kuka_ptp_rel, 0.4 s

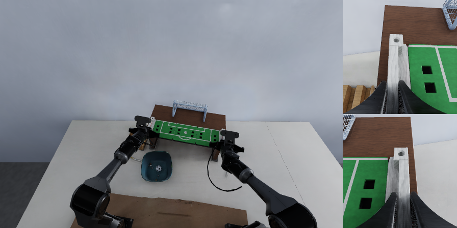R joints 25 81 -49 -69 28 86, 392 -223 246, 81 -11 -57, -13 -99 0, 12. L joints -8 87 -64 20 19 -23, 445 193 244, 80 -10 -59, -14 -99 -2, 12. Camera -93 33 987, 66 4 -75, 7 -100 1

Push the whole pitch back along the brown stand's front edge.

R: GRIP(7.8)
L: PTP_REL {A1 0.08, A2 0.26, A3 -0.17, A4 -0.17, A5 -0.24, A6 -0.08}
L: GRIP(7.6)
